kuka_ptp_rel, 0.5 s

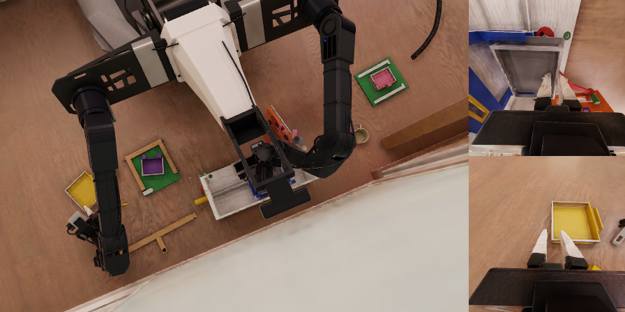R joints -25 149 -115 45 -13 142, 97 -582 41, -81 -31 -50, -36 93 0, 22. L joints -44 125 -67 -23 38 64, 194 49 89, -1 0 -100, -100 4 1, 11. Camera 328 -115 1494, -13 6 -99, 42 91 0

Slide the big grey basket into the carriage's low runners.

L: PTP_REL {A1 0.60, A2 -0.42, A3 -3.02, A4 3.15, A5 -0.40, A6 0.47}
L: GRIP(9.4)
